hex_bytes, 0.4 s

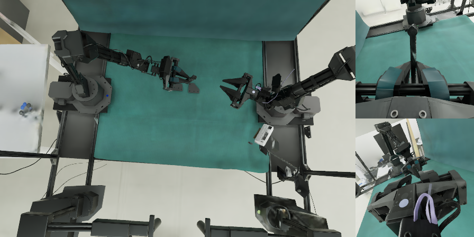R 198 838 327, -91 -1 41, 41 1 91, 23. L 48 921 382, 94 30 -17, -23 15 -96, 8. Camera 1048, 0 98 21, 100 0 0

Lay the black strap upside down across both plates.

7FD8047FE80380E810A817168097DA9034BD86CFFF
